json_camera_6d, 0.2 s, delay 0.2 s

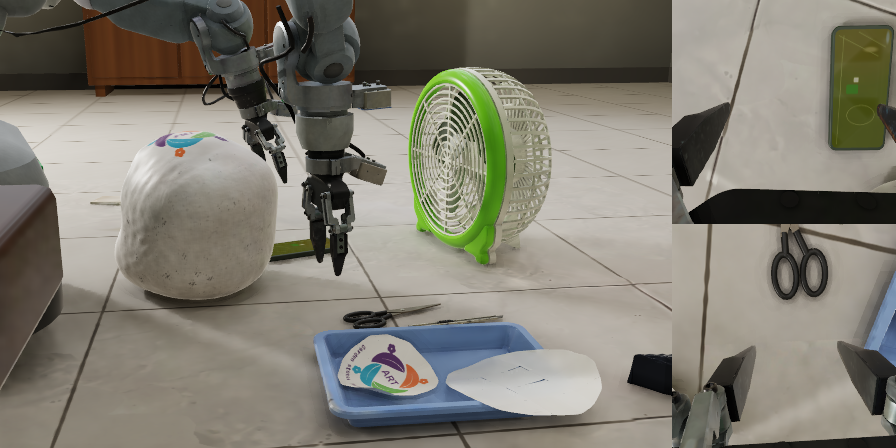R -10 52 1088, 2 97 26, 40 23 -89, 62. L -114 -86 1495, 26 90 36, 43 23 -87, 101. Camera 424, 0 -97 -26
{"right": {"position": [-0.010, 0.052, 1.088], "rotation": [0.917, -0.122, 0.379, 0.398, 0.231, -0.888], "gripper": 0.062}, "left": {"position": [-0.114, -0.086, 1.495], "rotation": [0.863, -0.384, 0.328, 0.432, 0.225, -0.873], "gripper": 0.101}}

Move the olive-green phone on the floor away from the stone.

{"right": {"position": [-0.010, 0.052, 1.088], "rotation": [0.917, -0.121, 0.380, 0.398, 0.232, -0.887], "gripper": 0.062}, "left": {"position": [-0.101, -0.057, 1.459], "rotation": [0.873, -0.338, 0.353, 0.441, 0.233, -0.867], "gripper": 0.101}}
